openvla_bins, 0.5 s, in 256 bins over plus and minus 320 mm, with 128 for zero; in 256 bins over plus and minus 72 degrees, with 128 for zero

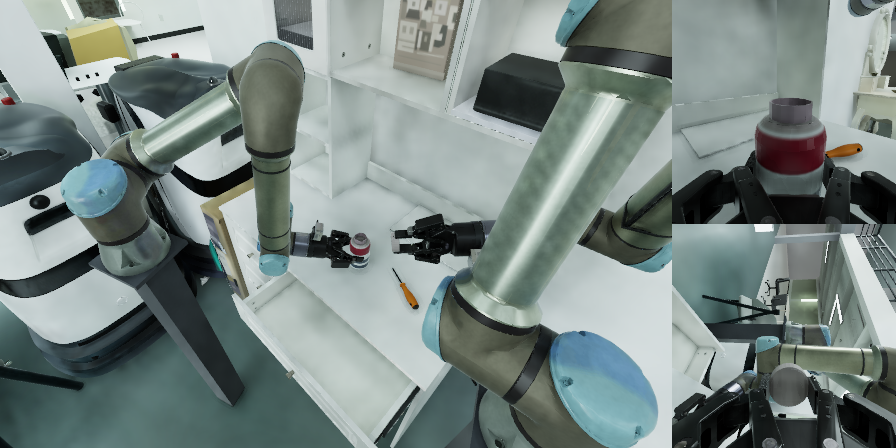R 144 39 728, -99 4 15, -14 -72 -69, 43. L 79 88 1036, 98 13 16, 2 70 -72, 63. Camera 870, 0 -72 -70

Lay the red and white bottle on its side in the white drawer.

128 128 128 128 128 128 8 128 130 130 128 128 128 69
